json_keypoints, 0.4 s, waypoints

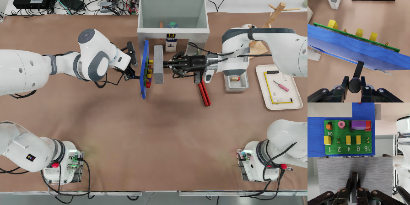R 374 -29 315, 3 100 -8, -100 2 -2, 10. L 380 139 211, 9 -36 -93, -97 -24 0, 23. Camera -89 21 1043, 35 1 -94, 0 -100 -1
{"right": {"points": [370.7, -148.4, 325.0, 388.8, -29.2, 315.1, 358.8, -28.5, 314.6]}, "left": {"points": [370.0, 182.7, 322.1, 359.8, 134.2, 210.7, 401.1, 144.5, 210.6]}}

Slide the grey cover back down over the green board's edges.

{"right": {"points": [376.1, -120.1, 319.9, 397.4, -1.5, 321.1, 377.1, 0.3, 321.0]}, "left": {"points": [370.1, 182.7, 322.1, 370.8, 137.0, 210.7, 390.2, 141.8, 210.6]}}
